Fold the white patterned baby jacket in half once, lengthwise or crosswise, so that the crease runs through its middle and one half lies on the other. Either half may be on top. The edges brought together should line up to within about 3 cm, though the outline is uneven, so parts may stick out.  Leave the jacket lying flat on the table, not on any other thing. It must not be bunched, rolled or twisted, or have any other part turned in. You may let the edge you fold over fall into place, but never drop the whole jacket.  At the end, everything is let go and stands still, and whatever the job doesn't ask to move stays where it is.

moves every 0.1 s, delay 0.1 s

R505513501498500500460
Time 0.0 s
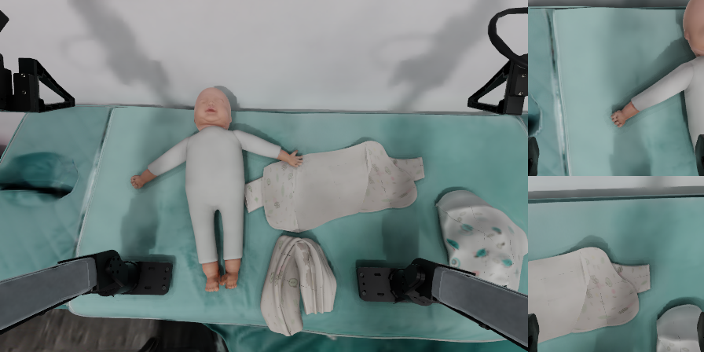C568 R593564305500588547600502497098 L410566306501590543600500497098

R509526502496500500460
R516545504494499500460
R522555505494499499475
R524562504493498500486
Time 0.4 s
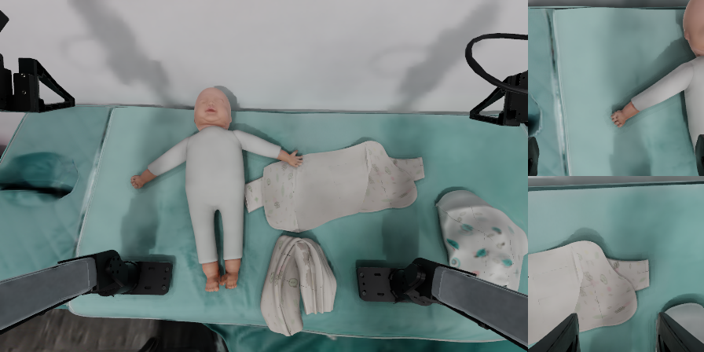C568 R596575307500591542600501496043 L410566306501590543600500497098

R523563504492497500500
R522563505491497500500
R522563505491497500500
R520555503493497500500
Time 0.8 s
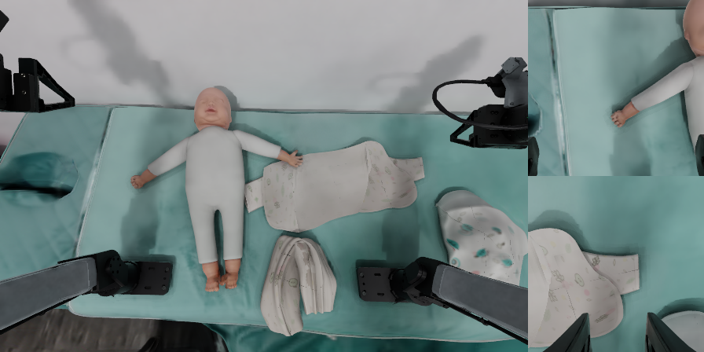C568 R604596308500594533600501496035 L410566306501590543600500497098

R519548502493498500500
R515537501495498500500
R513531502496498499500
R509518500
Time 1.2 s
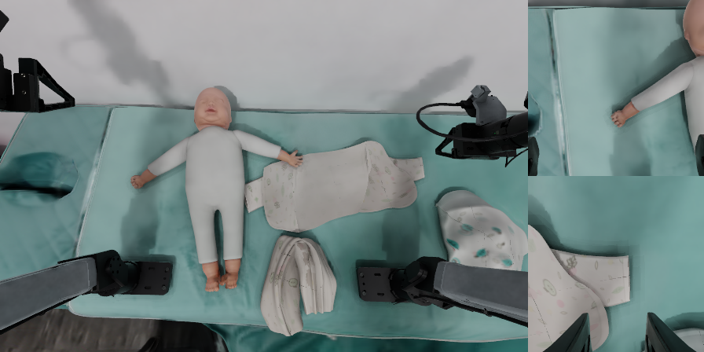C568 R609612310499597526600502498035 L410566306501590543600500497098

R506509500
R505503500
R506502500
R506502500
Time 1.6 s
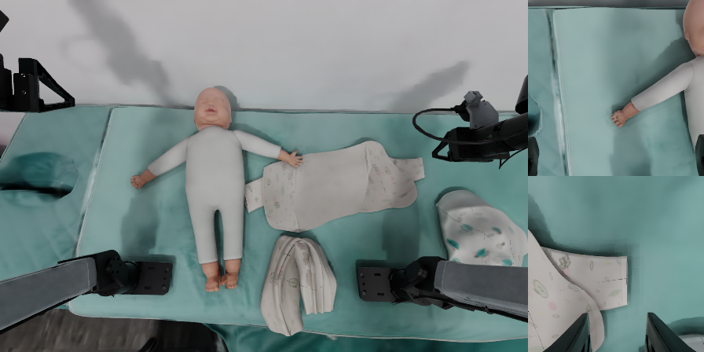C568 R609615309499597524600501500035 L410566306501590543600500497098

R505502501
R504503500
R502503499
R501502499
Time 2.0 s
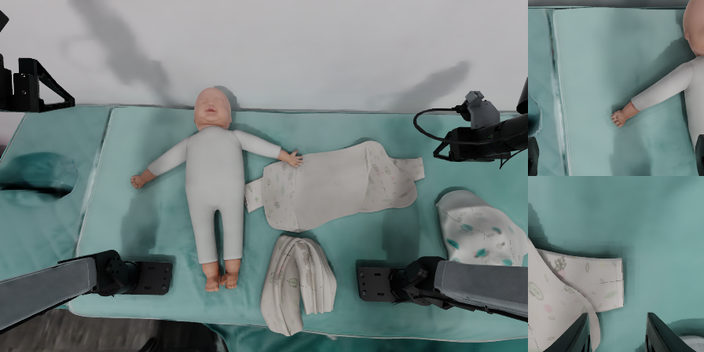C568 R610615310500597525600501499035 L410566306501590543600500497098

hold
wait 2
R501512501
R501525502500501501500
R501535499
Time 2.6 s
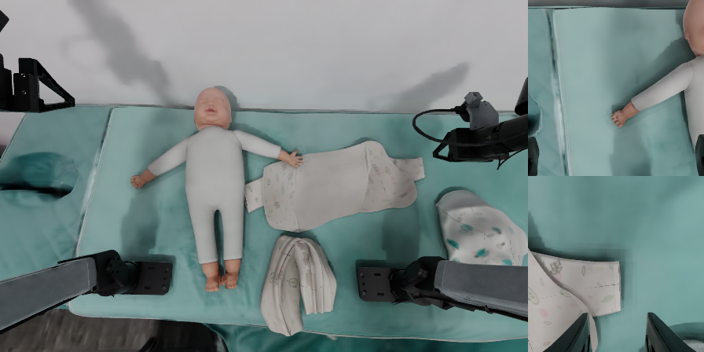C568 R611617311500596526600500499035 L410566306501590543600500497098

R500537497
R500532498
R499528499499501501500
R499522499
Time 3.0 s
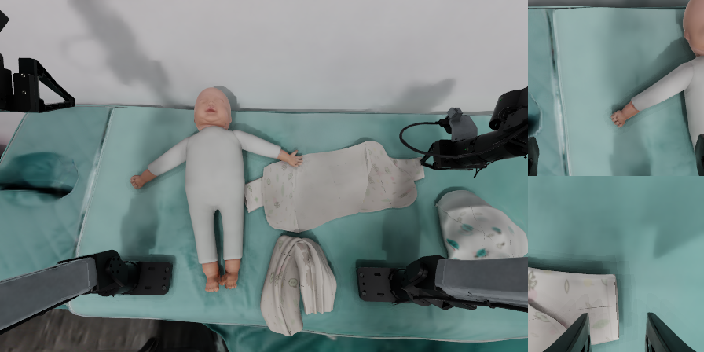C568 R612629311500597525600500498035 L410566306501590543600500497098

R499517499
R499509499
R499504499
hold
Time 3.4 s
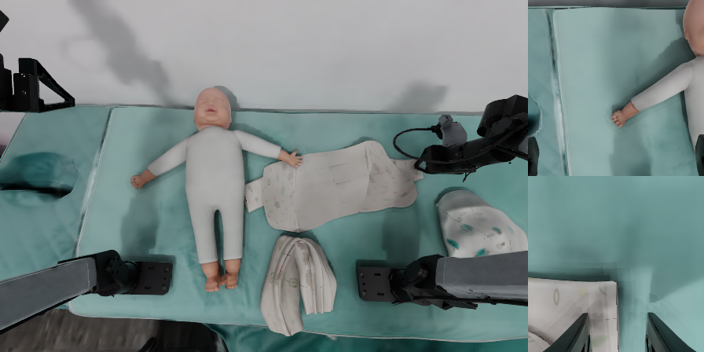C568 R612635311500597525600501498035 L410566306501590543600500497098

hold
hold
R500500499500501501465
R500500500500501501465
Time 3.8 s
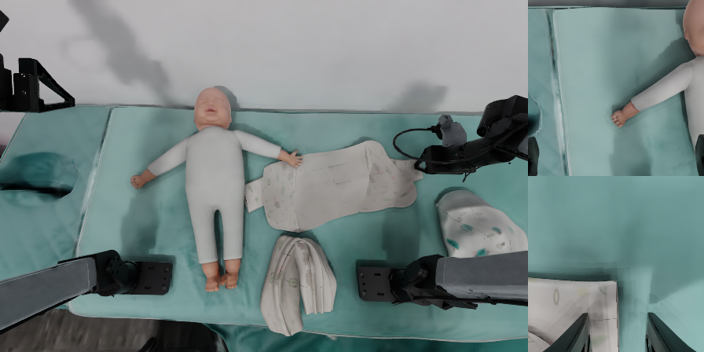C568 R612635310500597525600501498024 L410566306501590543600500497098

R500500500500501501488
R499500500500501501493
R499500500500501501493
R499500500500501501493
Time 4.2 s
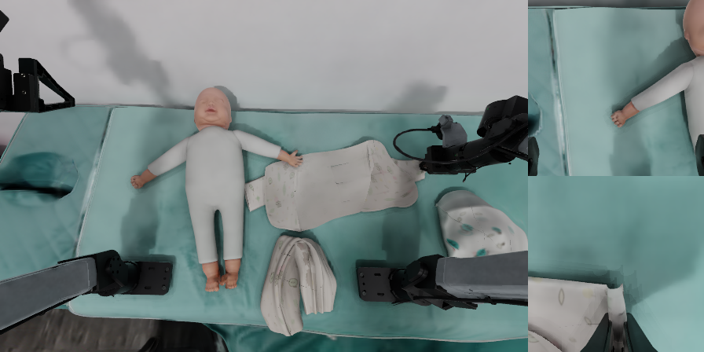C568 R612635310500597525600501498008 L410566306501590543600500497098

hold
hold
hold
hold
hold
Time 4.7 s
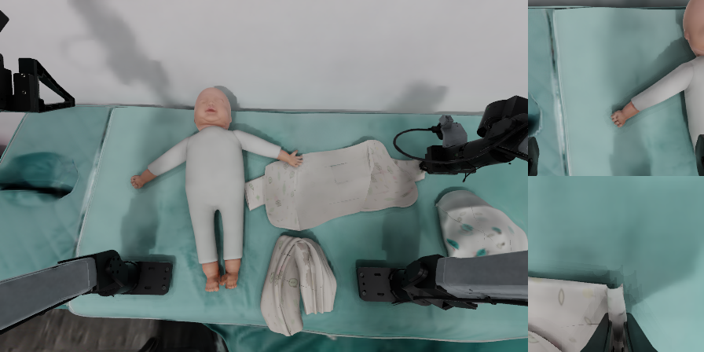C568 R612635310500597525600501497008 L410566306501590543600500497098

R499489501502499500493
R499479501503498500493
R503459502505496499493
R509440508509494498493
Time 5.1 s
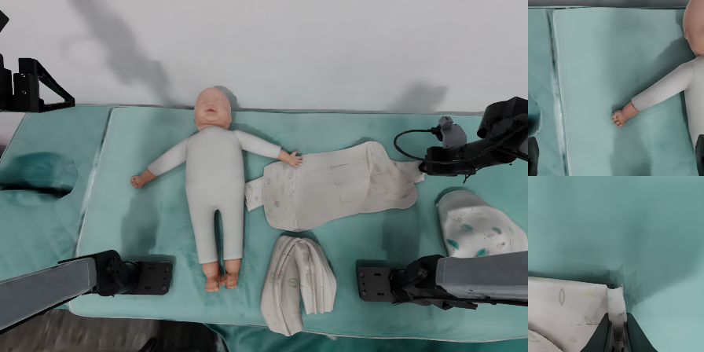C568 R611634308497598522600504497008 L410566306501590543600500497098

R524423519513492496493
R533416523515490495493
R537416522514488495493
R536417520513486495493
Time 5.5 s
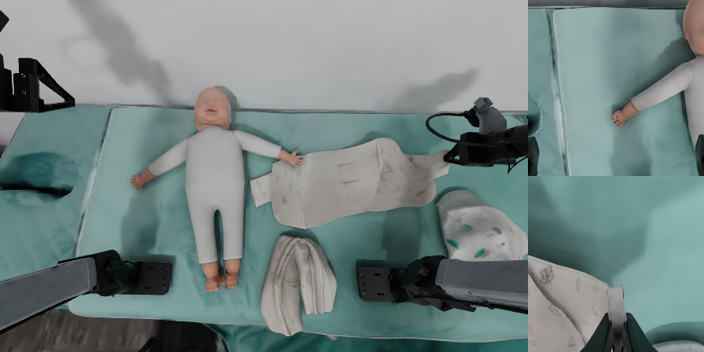C568 R617615309494596526600506499008 L410566306501590543600500497098

R518419516512484496493
R500424510510482497493
R473432504508482497493
R458438501508483496493
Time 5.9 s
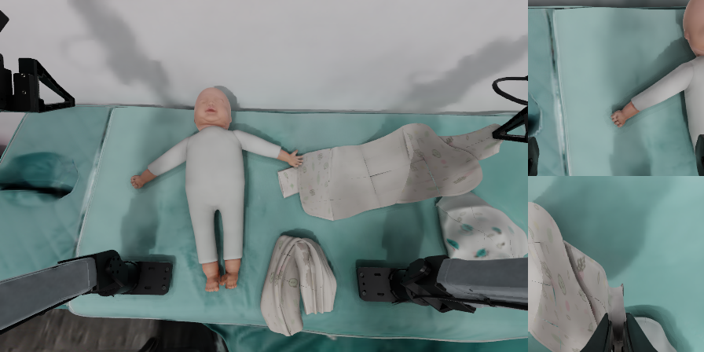C568 R621591310491595531599506510008 L410566306501590543600500497098

R443447496506484496493
R435445493507485495493
R431452489506488494493
R431461487504490495493
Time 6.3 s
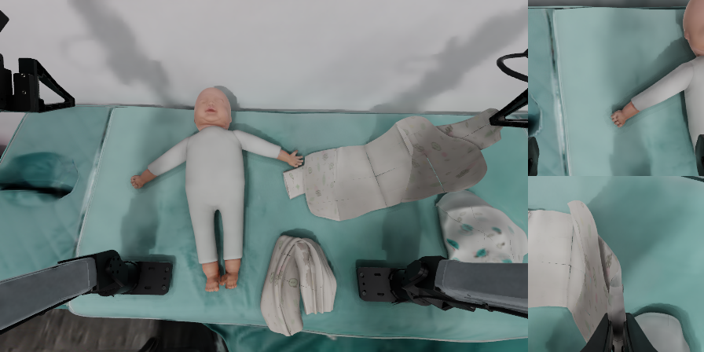C568 R603578308485594530596507527008 L410566306501590543600500497098

R431473484501493495493
R432481484500495494493
R433491483500497494493
R435498481499499494493
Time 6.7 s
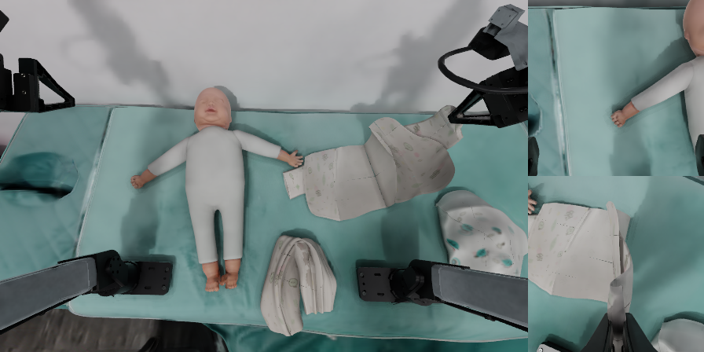C568 R577572304484596525591505541008 L410566306501590543600500497098

R439510480499501492493
R441519482499502491493
R445528485499503489493
R449533487500504488493
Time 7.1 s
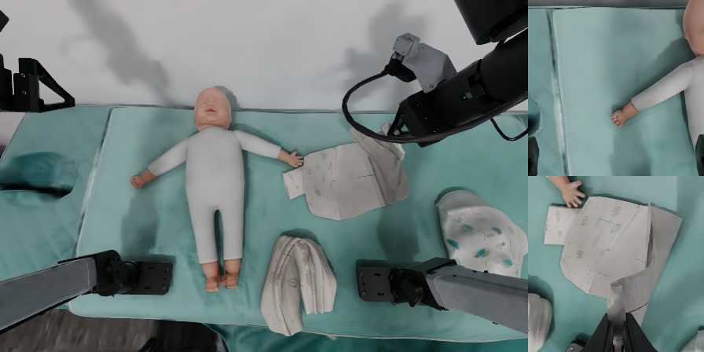C568 R553577298487597519587502549008 L410566306501590543600500497098

R453543491499505486493
R456549492499505485493
R462553493500505485493
R466554493500505486493
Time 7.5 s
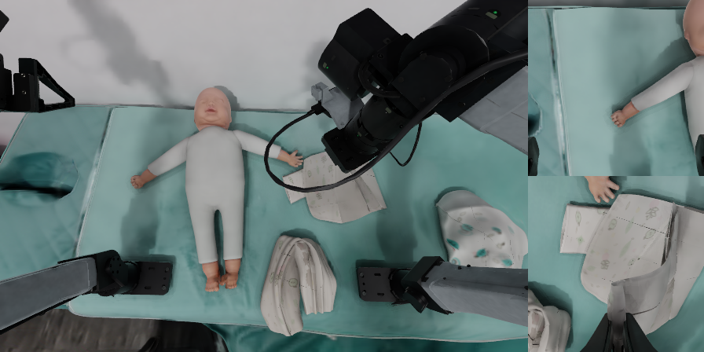C568 R534593293500599513586493550008 L410566306501590543600500497098

R473553495500504487493
R477551497500504489493
R484547498501503491493
R488543498501502492493
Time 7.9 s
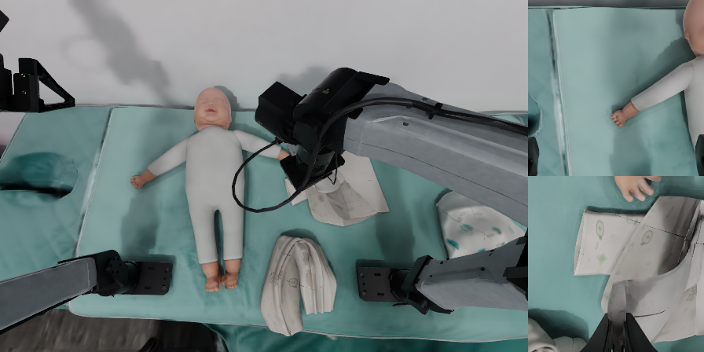C568 R524612291512599508587485547008 L410566306501590543600500497098

R493535498500501494493
R495530499500501495493
R497522500501500496493
R497516499501499497493
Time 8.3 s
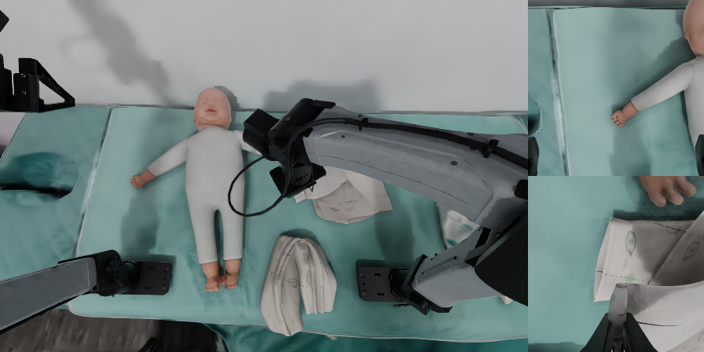C568 R521625291517598505588482545008 L410566306501590543600500497098

R498508499502498498493
R498503499502498498493
R498501499502498498493
R498501499502497498493
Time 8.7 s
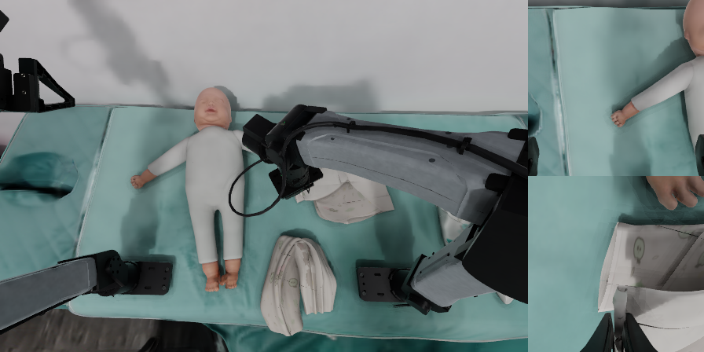C568 R521627291518598504588482544008 L410566306501590543600500497098

R498500499502497499493
R498500499502497499493
R499500500502498499493
hold
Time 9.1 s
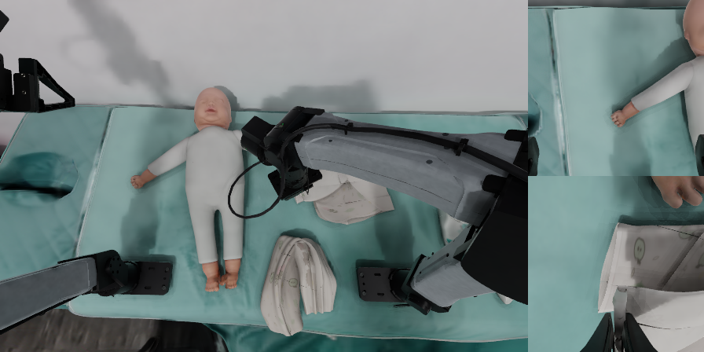C568 R521628290519598504587481545008 L410566306501590543600500497098

hold
hold
R500499501501499499527
R500499500500499500527
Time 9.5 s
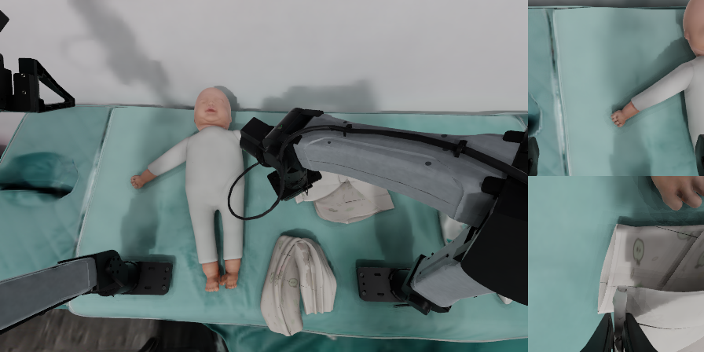C568 R521628291520598506587480545012 L410566306501590543600500497098

R500500500500499500518
hold
hold
hold
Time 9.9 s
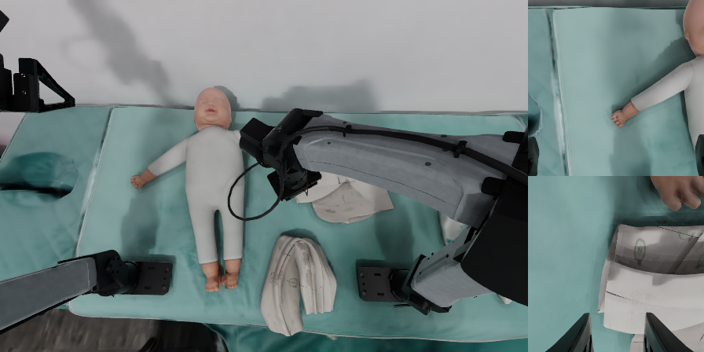C568 R521628291520598506587480545033 L410566306501590543600500497098

R498496500
R497493499
R496483500
R495472501
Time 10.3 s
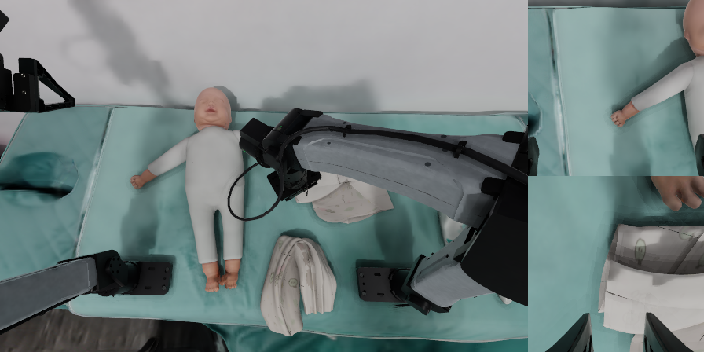C568 R521628290521598506586479546033 L410566306501590543600500497098

R495456505502501503500
R496445507504501506500
R505440512509503512500
R513437517513505518500
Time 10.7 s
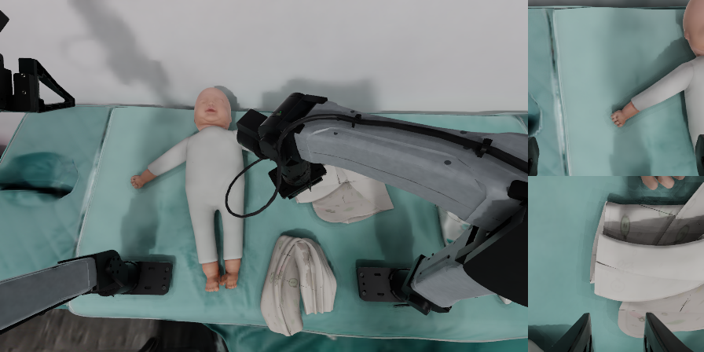C568 R522618289523597504586478546033 L410566306501590543600500497098

R524437520515507520500
R532442519514507519500
R532452515512506516500
R529458512510504515500
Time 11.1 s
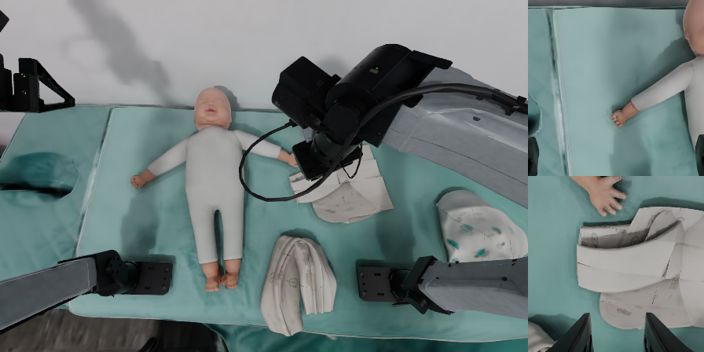C568 R530599295505598519592488537033 L410566306501590543600500497098

R523467509507503513500
R518472506506502512500
R510483502503500508500
R504490499501500505500
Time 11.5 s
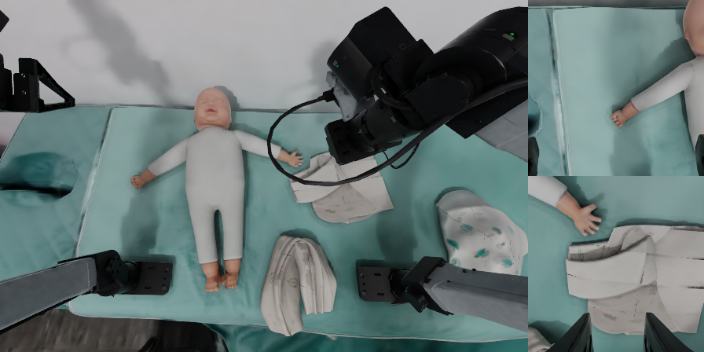C568 R537589299495596528595496532033 L410566306501590543600500497098

R501494499500500504500
R501495499500500504500
R501495499500500503500
R502495499501500503500
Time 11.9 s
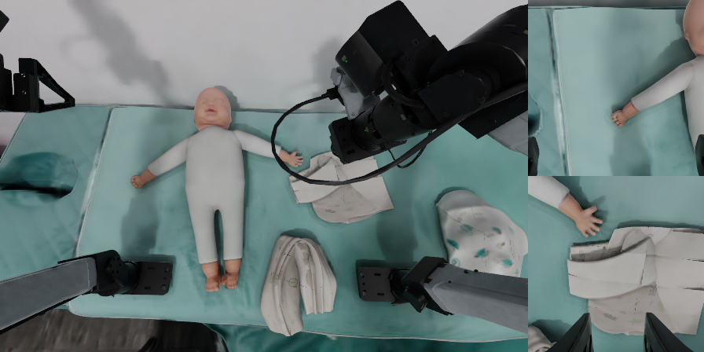C568 R538589299493596528594497533033 L410566306501590543600500497098

R501495499
R501495499
R500497500
hold
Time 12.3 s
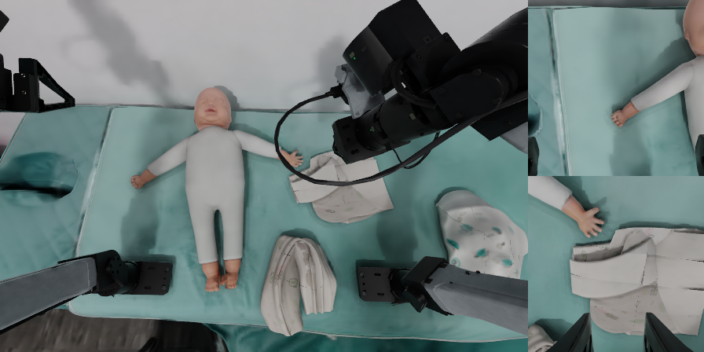C568 R538588299491595529595499533033 L410566306501590543600500497098

hold
hold
hold
hold
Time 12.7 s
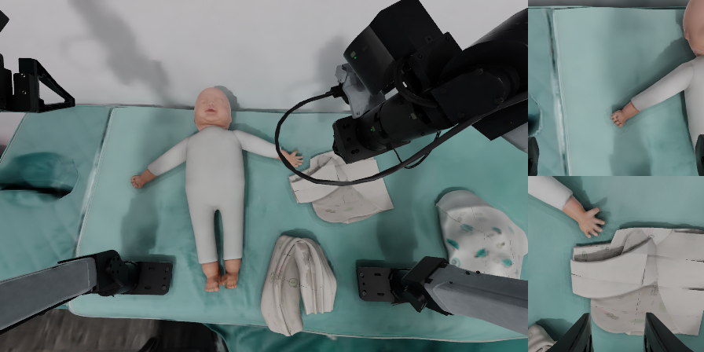C568 R538587299491595529595499533033 L410566306501590543600500497098

hold
hold
hold
hold
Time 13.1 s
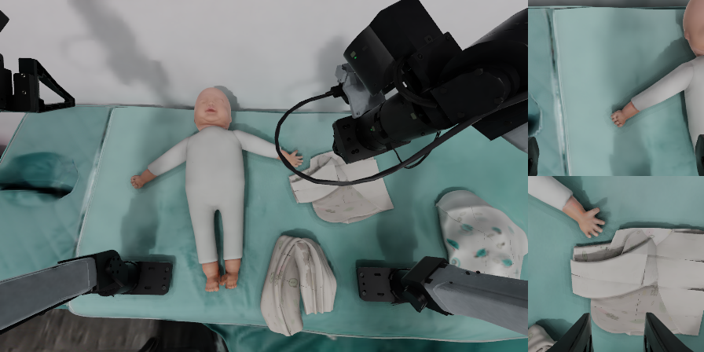C568 R538587299491595529595499533033 L410566306501590543600500497098

hold
hold
hold
hold
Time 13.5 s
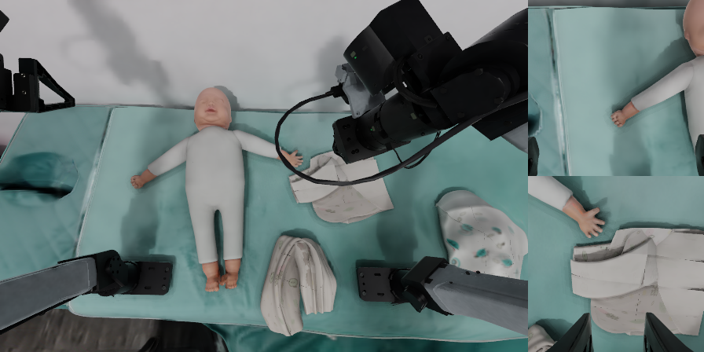C568 R538587299491595529595499533033 L410566306501590543600500497098

done
